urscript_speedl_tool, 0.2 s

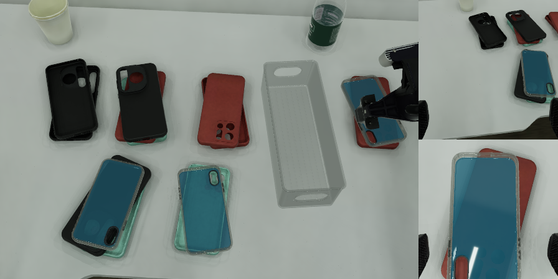R 313 631 430, -10 89 45, 98 0 22, 100. L -319 461 103, 14 55 82, 99 -2 -15, 100. Camera 691, 0 86 50, 100 0 0

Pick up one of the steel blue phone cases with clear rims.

speedl(in_tool([-0.014, -0.001, 0.041, 0.00, 0.00, 0.00]), a=5) # right
rq_move(0) # right
speedl(in_tool([0.000, 0.000, 0.000, 0.00, 0.00, 0.00]), a=5) # left
rq_move(0) # left
